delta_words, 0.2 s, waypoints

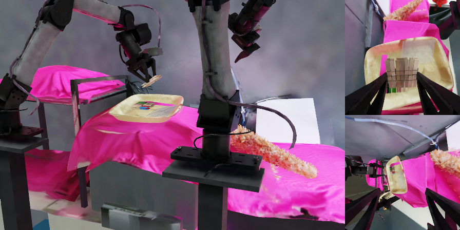R 163 34 1003, -35 67 66, 67 67 -33, 90. L -82 148 1184, 51 82 -27, -38 -7 -92, 55. Camera 591, 0 23 97, 100 0 0

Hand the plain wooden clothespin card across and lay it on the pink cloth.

R left 28 up 6 away 24 tipaway 8 tipleft 12 L right 27 up 46 near 17 tipnear 4 tipright 17 close 6
